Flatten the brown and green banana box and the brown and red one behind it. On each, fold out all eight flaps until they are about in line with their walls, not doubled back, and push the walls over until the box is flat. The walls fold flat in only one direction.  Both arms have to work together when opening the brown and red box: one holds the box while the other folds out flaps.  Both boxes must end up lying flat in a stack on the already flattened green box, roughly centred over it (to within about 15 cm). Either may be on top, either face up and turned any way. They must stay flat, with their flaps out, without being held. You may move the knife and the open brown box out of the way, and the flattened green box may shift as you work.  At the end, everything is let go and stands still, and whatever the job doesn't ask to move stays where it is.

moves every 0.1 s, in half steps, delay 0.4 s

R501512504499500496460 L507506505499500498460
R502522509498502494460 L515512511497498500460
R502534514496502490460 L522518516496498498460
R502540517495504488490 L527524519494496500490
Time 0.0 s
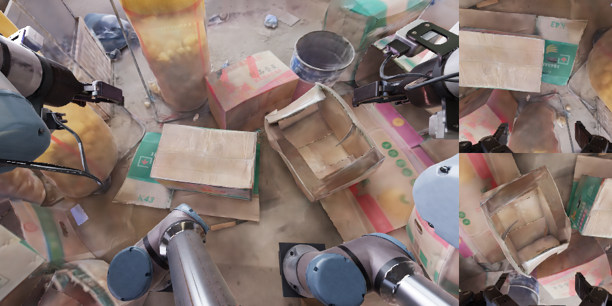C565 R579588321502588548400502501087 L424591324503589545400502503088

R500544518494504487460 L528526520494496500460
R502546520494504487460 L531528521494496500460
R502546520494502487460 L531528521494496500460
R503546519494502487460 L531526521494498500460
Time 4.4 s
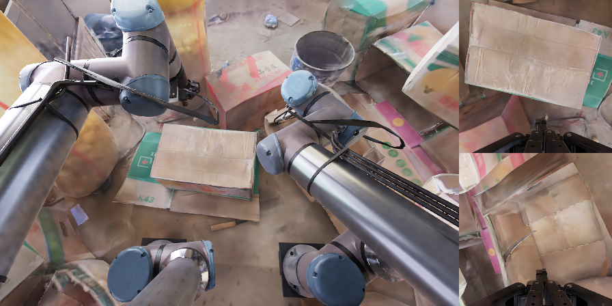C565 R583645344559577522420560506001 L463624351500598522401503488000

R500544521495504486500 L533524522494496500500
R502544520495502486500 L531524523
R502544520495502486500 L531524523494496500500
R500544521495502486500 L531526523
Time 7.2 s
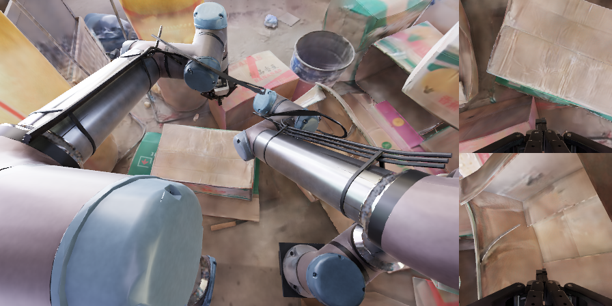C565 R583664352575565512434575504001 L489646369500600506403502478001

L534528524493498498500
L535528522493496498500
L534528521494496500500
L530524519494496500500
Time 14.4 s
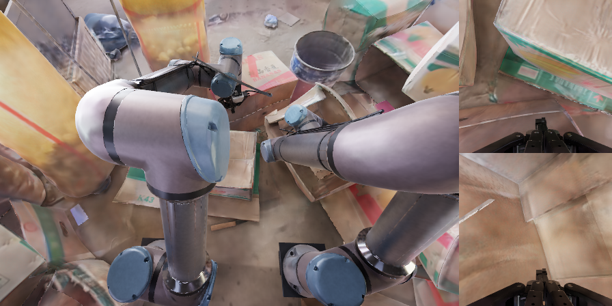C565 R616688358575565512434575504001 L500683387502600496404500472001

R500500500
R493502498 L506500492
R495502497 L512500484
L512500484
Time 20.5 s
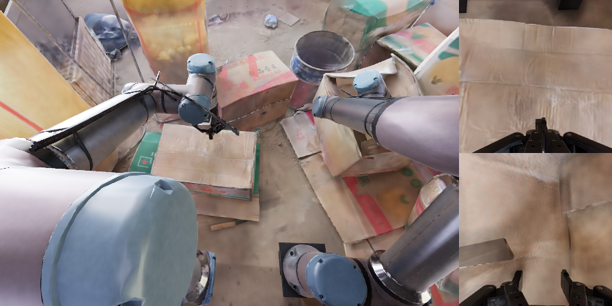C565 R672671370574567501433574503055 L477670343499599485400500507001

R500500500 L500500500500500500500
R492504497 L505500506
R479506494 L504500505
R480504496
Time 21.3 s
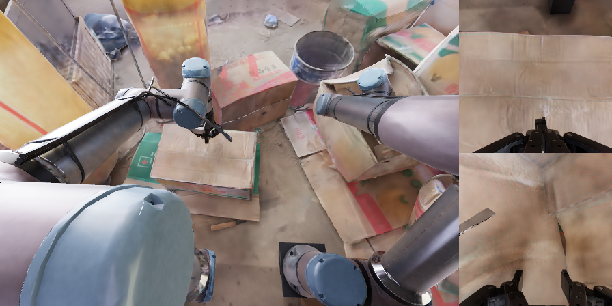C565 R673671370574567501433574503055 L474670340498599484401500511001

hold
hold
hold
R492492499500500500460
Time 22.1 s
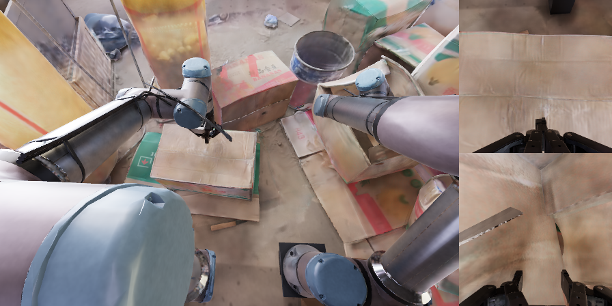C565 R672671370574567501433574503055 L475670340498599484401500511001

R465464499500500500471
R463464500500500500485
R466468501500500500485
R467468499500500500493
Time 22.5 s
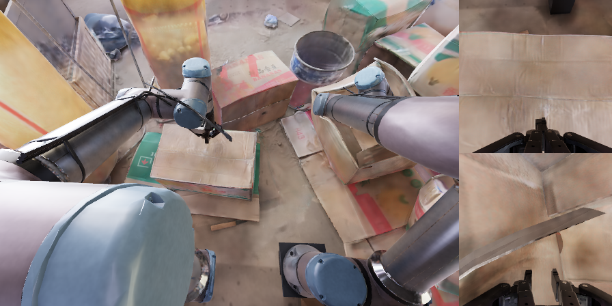C565 R669668370574567501433574503015 L475670340498599484401500511001

R467466499
R467464499500498503500
R467464499
R466462498
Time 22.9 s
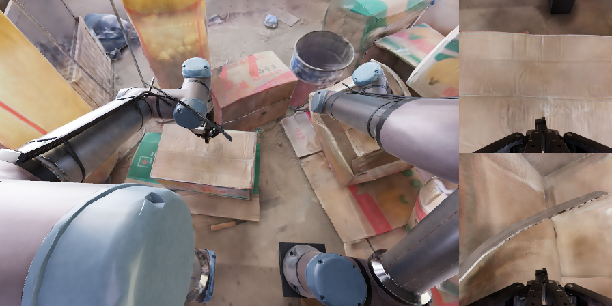C565 R665664370574567501433574503000 L475670340498599484401500511001

R466462498
R466462498
R469464498501498502500
R470464499503496503500
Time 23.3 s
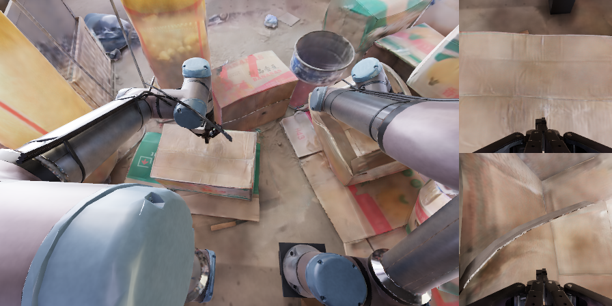C565 R662660369574567501433574503000 L475670340498599484401500511001

R470462499503496503500
R470462499502496506500
R470460499502496506500
R470460497502496506500
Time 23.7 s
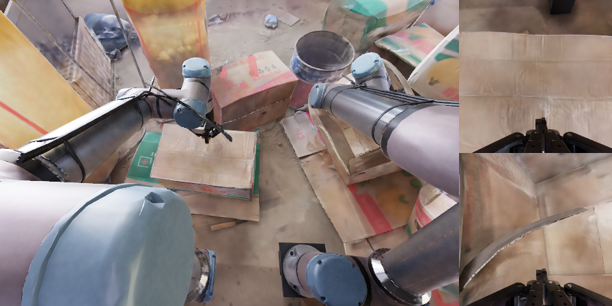C565 R658655369574568502432574502000 L475670340498599484401500511001

R470458497502494506500
R469458498502494506500
R472462498501494504500
R472462498501496504500
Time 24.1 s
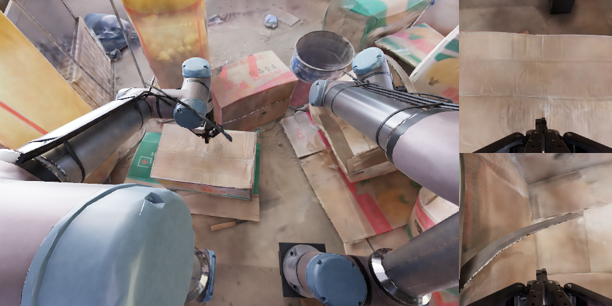C565 R655651369572569503431572502000 L475670340498599484401500511001

R472462498501496504500
R472460498501496504500
R470458499502496506500
R470458499504494505500
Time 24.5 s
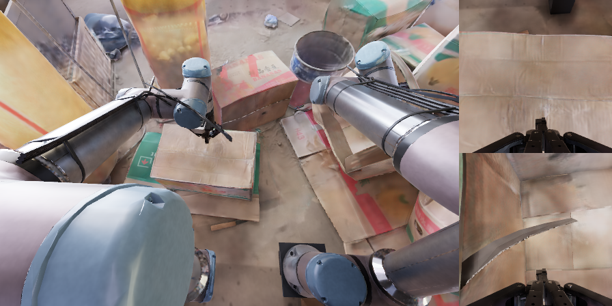C565 R651646368571571506429571501000 L475670340498599484401500511001

R470456499504494505500
R470456499504494505500
R473462500501496504500
R472464498501496504500
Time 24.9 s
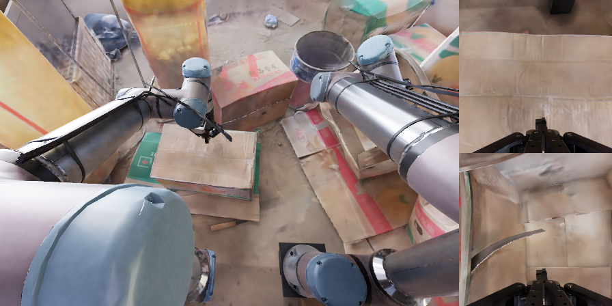C565 R648642368569572507428569500000 L475670340498599484401500511001

R470464499501496504500
R470460502502494506500
R469458501502494506500
R469458501502494506500
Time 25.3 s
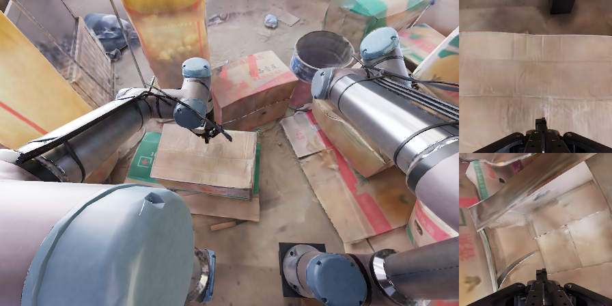C565 R645637367568573509427568500000 L475670340498599484401500511001

R469458501502494506500
R469458501502494506500
R472462501502496506500
R468466506502496506500
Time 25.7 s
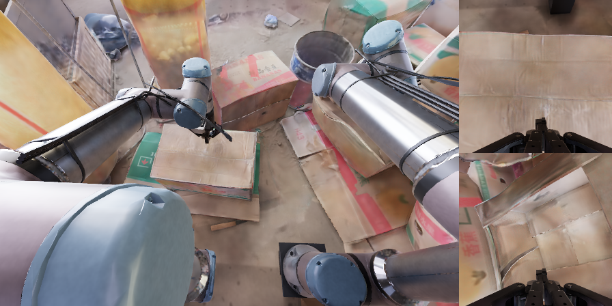C565 R642632367566574511426567499000 L475670340498599484401500511001

R465468512502494506500
R462472517502494506500
R459472520502494506500
R459474523504494507500
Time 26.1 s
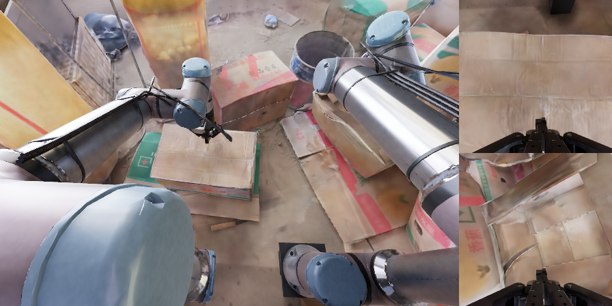C565 R638628367564575513424565498000 L475670340498599484401500511001

R459474523504494507500
R459474523504492507500
R463478519502494506500
R464486523502494506500
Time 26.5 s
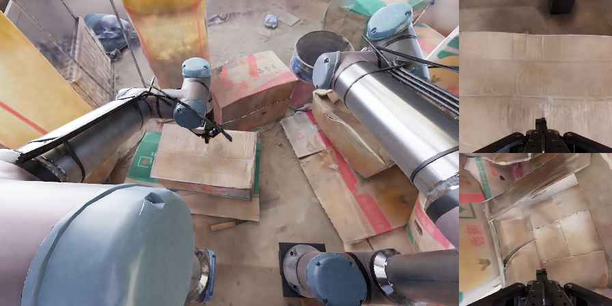C565 R634625369562577515423563496000 L475670340498599484401500511001

R466492527504494505500
R467498532504494505500
R465504536502494506500
R465506539502494506500
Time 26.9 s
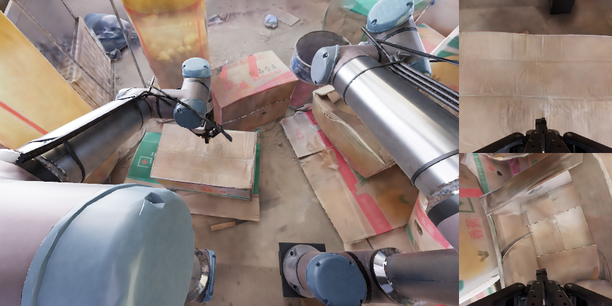C565 R630622371560578517421561495000 L475670340498599484401500511001

R463508540502494506500
R463508540502494506500
R468508536501494504500
R468508536501494504500
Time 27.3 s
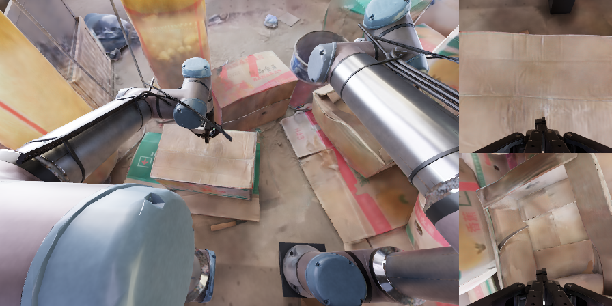C565 R626622374558579520420560494000 L475670340498599484401500511001

R468510536501494504500
R468510539502494506500
R466512540502494506500
R466512540502494506500
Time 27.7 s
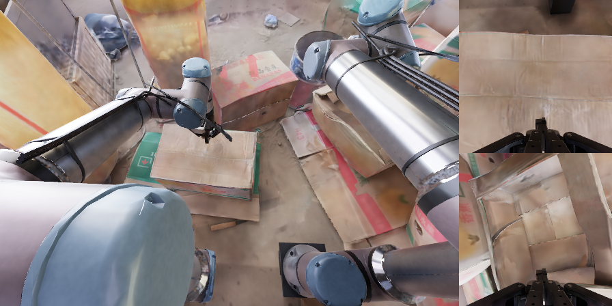C565 R622623379556580522419558493000 L475670340498599484401500511001

R466514540504496505500
R466514540504496505500
R469512538503496503500
R469512538501496504500
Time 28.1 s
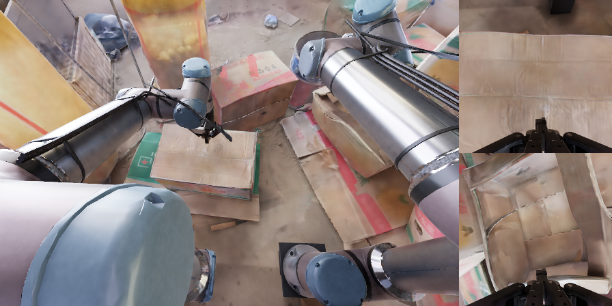C565 R618624383554581523418557491000 L475670340498599484401500511001

R469512538501494504500
R469512540502494506500
R467514542502494506500
R467514542502494506500
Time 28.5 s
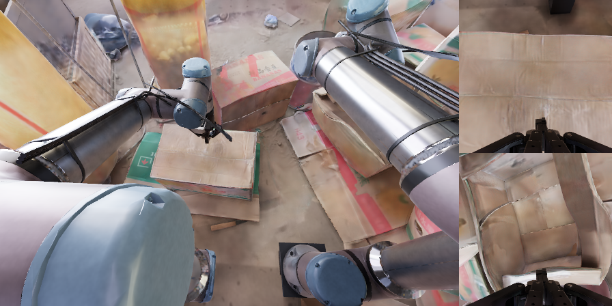C565 R615626387552581525417556491000 L475670340498599484401500511001

R466514540502494506500
R466514540502494506500
R469512538501496504500
R469512538501496504500
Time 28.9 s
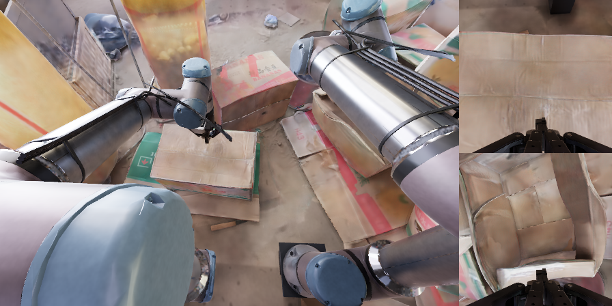C565 R611627391550582527417554489000 L475670340498599484401500511001

R469512538501496504500
R468512539503494503500
R466514540504494505500
R466514540504494505500
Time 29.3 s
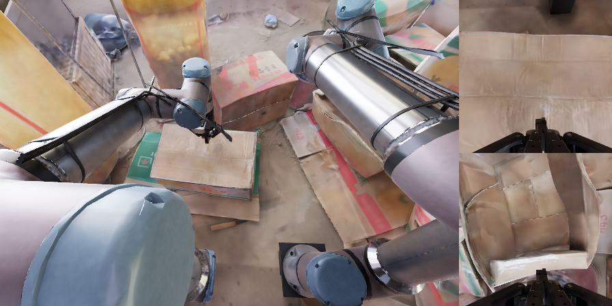C565 R608629396548583528416552488000 L475670340498599484401500511001

R466514540502494506500
R466514540502494506500
R469512538501496504500
R469512538501496504500
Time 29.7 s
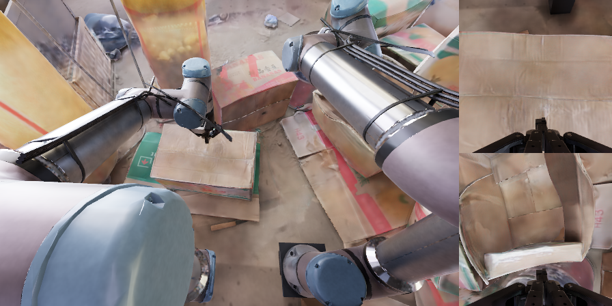C565 R604630400546584530415551487000 L475670340498599484401500511001

R468512539501496504500
R468512539502494506500
R466514540502494506500
R466514540502494506500
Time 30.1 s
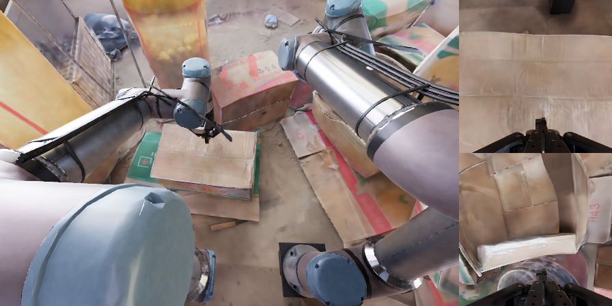C565 R601632404544584532415550486000 L475670340498599484401500511001

R466514540502494506500
R466514540502494506500
R469512538501496504500
R469512538503496503500
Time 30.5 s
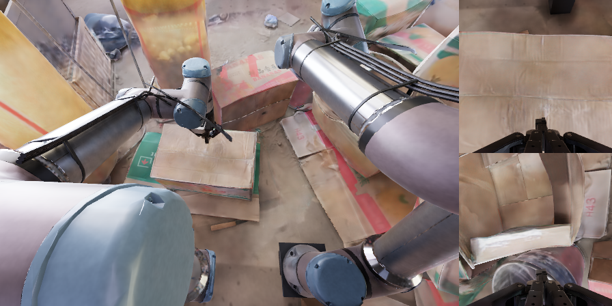C565 R597633409541585533414548484000 L475670340498599484401500511001

R469512538503496503500
R468514539503494503500
R466514540502494506500
R466514540502494506500
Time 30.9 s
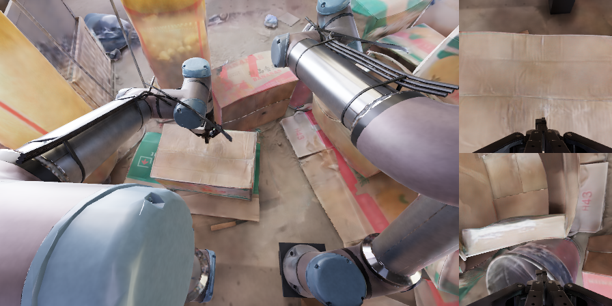C565 R594635413539585535413547483000 L475670340498599484401500511001

R466514540502494506500
R466514540502494506500
R468512536501494504500
R468512536501494504500
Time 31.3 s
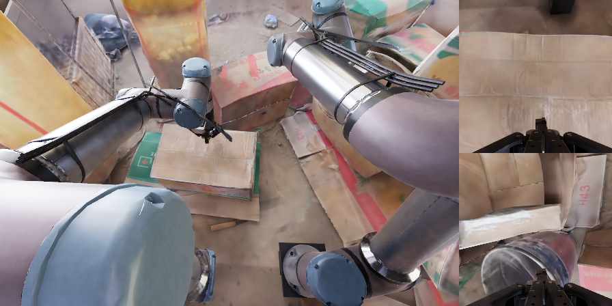C565 R590636417537586536413546482000 L475670340498599484401500511001

R466514537501494504500
R468514539501496504500
R466514540502496506500
R466514540502496506500
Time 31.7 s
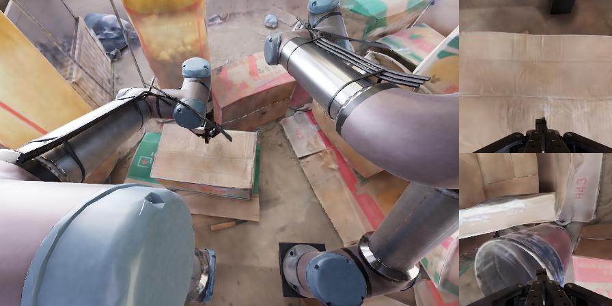C565 R587638421535586538412544480000 L475670340498599484401500511001

R466514540502494506500
R466514540502494506500
R469514538503494503500
R469514538503494503500
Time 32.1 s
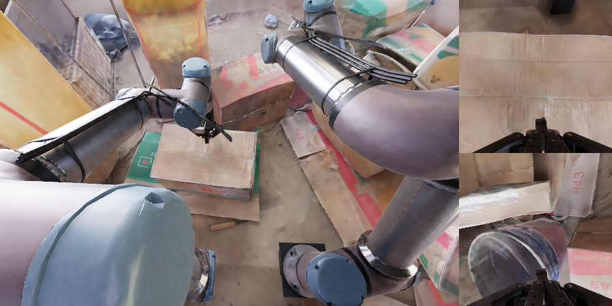C565 R583640426532586539412542479000 L475670340498599484401500511001

R468514536503494503500
R466514537501494504500
R465514539502494506500
R466514540502494506500
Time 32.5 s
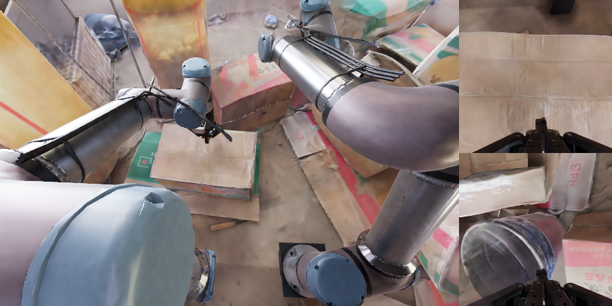C565 R580641430530587540412541477000 L475670340498599484401500511001

R466514540502496506500
R466514540502496506500
R468512536501496504500
R468512536501496504500
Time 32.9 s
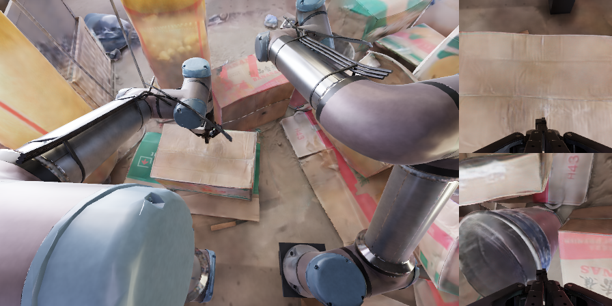C565 R576643434528587542411540476000 L475670340498599484401500511001

R468514536501494504500
R466514537501494504500
R466516540501494504500
R466514540502494506500
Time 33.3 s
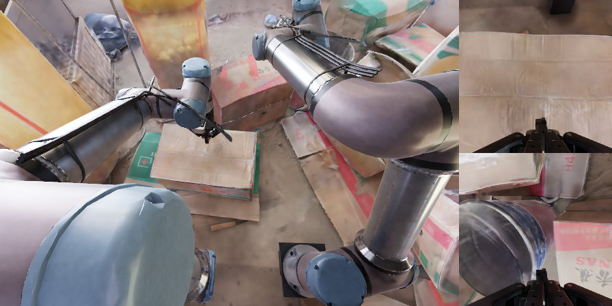C565 R573644439525587543411538475000 L475670340498599484401500511001

R466514540502494506500
R466514540502494506500
R468514536502494506500
R468514536503494503500
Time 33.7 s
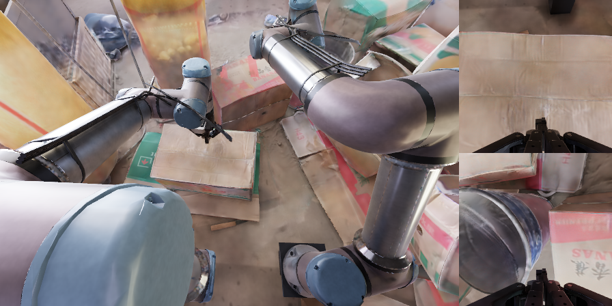C565 R569646443523587544411537473000 L475670340498599484401500511001

R468514536503496503500
R466514537503496503500
R465514539502496506500
R465514539502494506500
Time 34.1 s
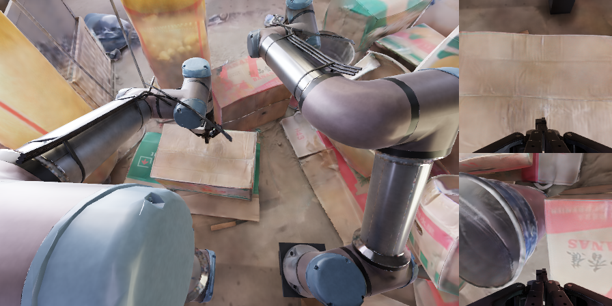C565 R566647447520587545411535471000 L475670340498599484401500511001

R465516539502494506500
R466516540502494506500
R468514536501494504500
R468514536501494504500
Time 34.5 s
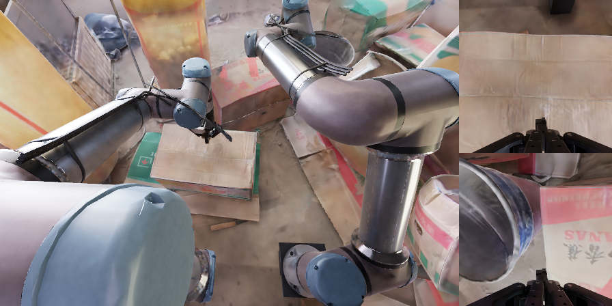C565 R562648452518587546411534470000 L475670340498599484401500511001

R468514536501494504500
R468516536501494504500
R466516537501494504500
R466516537501494504500
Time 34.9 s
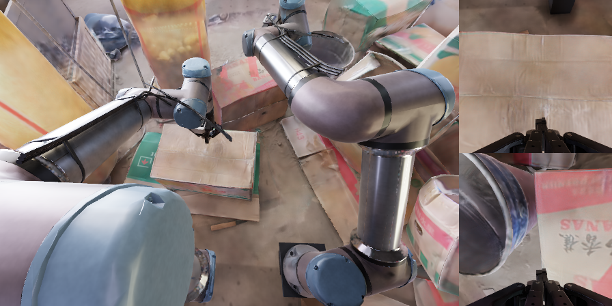C565 R558650456515587547411533469000 L475670340498599484401500511001

R465516539501494504500
R465516539502494506500
R468514536501496504500
R469514535501496504500
